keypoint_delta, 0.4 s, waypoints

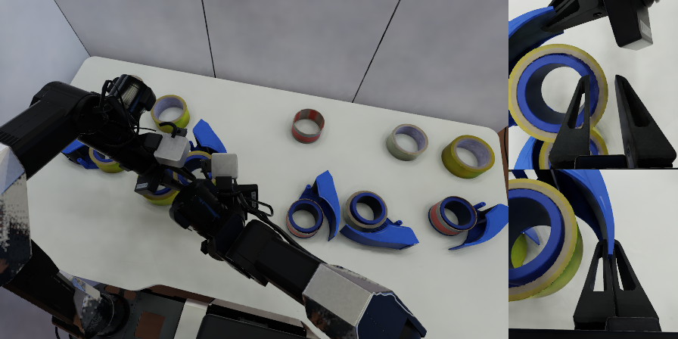R -49 569 250, -4 54 84, 100 0 4, 4. L -126 532 220, 63 76 -17, -24 -2 -97, 23. Camera 690, 0 91 42, 100 0 0

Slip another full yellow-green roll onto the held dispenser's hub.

R512509476513496503504497500 L479485483517499534499496546
